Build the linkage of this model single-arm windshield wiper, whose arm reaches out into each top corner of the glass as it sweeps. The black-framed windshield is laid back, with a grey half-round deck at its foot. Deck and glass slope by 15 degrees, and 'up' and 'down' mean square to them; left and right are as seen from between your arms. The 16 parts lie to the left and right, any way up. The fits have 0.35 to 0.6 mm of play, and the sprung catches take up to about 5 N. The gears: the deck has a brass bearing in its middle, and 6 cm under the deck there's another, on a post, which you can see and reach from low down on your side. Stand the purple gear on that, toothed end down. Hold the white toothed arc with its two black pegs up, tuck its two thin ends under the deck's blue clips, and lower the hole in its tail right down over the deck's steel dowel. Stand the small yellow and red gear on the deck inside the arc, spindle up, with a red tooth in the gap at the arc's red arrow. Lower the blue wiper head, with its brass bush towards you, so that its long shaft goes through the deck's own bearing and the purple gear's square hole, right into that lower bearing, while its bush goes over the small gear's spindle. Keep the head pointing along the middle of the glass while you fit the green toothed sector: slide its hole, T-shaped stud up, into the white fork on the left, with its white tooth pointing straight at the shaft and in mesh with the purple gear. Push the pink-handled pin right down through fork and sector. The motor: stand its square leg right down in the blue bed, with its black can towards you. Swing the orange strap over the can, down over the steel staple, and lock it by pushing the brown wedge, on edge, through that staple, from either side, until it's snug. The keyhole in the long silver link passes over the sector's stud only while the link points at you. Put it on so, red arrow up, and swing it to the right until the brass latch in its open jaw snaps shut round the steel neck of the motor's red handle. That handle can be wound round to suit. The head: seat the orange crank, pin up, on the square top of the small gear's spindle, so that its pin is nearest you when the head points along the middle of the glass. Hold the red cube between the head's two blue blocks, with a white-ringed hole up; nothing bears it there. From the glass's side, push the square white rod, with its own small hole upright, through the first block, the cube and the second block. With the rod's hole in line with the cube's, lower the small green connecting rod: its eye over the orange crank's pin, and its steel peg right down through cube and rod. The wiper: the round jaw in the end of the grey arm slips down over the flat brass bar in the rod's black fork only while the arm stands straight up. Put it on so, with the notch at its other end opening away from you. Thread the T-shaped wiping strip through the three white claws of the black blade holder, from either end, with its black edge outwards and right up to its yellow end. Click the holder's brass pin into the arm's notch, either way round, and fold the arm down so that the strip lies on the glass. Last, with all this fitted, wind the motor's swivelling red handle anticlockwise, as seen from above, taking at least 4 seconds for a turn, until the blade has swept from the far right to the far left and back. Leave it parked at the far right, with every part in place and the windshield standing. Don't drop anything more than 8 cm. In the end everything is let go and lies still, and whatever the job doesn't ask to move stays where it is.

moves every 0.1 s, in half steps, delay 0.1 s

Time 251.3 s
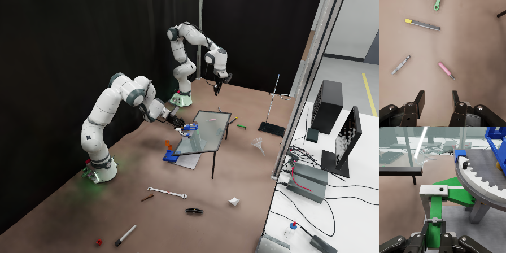C536 R497752580582548470466500406019e414636520 L557711646497600504455502411044e479609727

R452514520
R452514520
R452514520
R452514520
R452514520
R452514520
R452514520
R454512516502500500490
R457512512
R459510508502500498490
R461510504
R464508501502502496490
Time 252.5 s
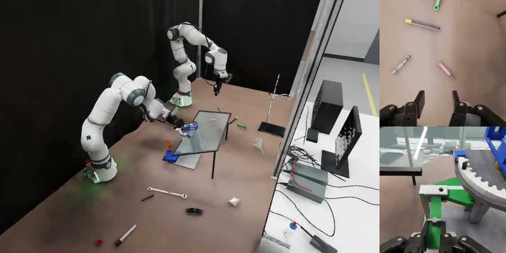C536 R497752580583547470466499406019e414636520 L557711646497600504455502411044e479609727

R466508497
R470506495503502494490
R473506491503504494490
R473506491503504494490
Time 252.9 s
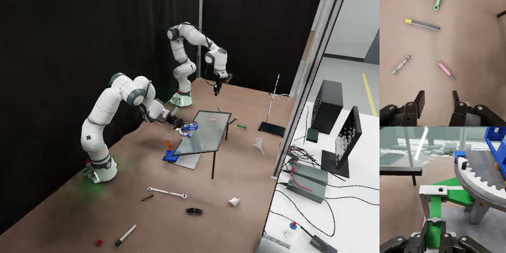C536 R497752580583546470467499406019e414636520 L557711646497600504455502411044e479609727

R473506491502504496490
R472506493502504496490
R472506493504504496490
R474506494504504496490
R474506494504504496490
R474506494504504496490
R474506494504504496490
R471506491504504496490
R467508491504504496490
R465508489504504496490
R461508488504504496490
